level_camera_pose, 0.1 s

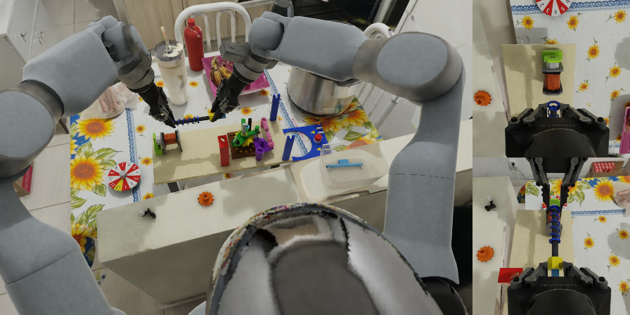R -69 719 591, -50 86 -9, -19 0 98, 25. L -186 723 568, 25 97 5, -17 0 99, 21. Camera 1019, 0 85 53, 100 0 0
R483680398450586491481500598025 L454681392525597505483500599021

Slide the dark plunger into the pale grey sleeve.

R483680398450586491481500598000 L457681393526597504483500599000
